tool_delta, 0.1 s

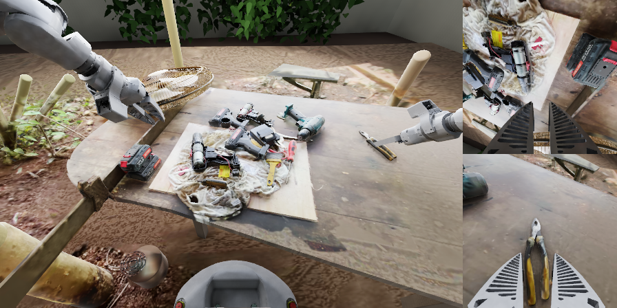R 645 514 587, -2 82 58, 97 -12 21, 57. L -252 365 530, 25 87 42, -95 30 -6, 29. Base. Head 0 45. Camera 559, 0 71 71, 100 0 0

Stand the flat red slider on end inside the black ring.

R507502491500500500501 L500500500500500500502 B500500500 E500499
